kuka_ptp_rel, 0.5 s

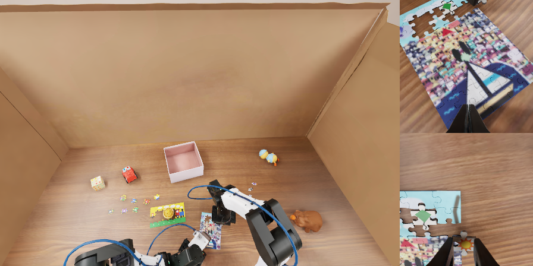R joints 24 99 53 -48 -1 34, 234 -143 25, -7 -2 -100, -18 -98 3, 18. L joints -72 95 20 28 -20 -18, 151 -41 16, 51 -51 -69, -71 -70 -1, 2. Camera -47 -32 909, 70 -3 -72, -6 -100 -1

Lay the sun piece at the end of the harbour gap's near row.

R: PTP_REL {A1 0.89, A2 1.19, A3 -1.66, A4 2.80, A5 0.49, A6 1.22}
R: GRIP(17.4)
L: PTP_REL {A1 0.20, A2 0.05, A3 0.04, A4 0.06, A5 0.13, A6 0.16}
L: GRIP(2.6)
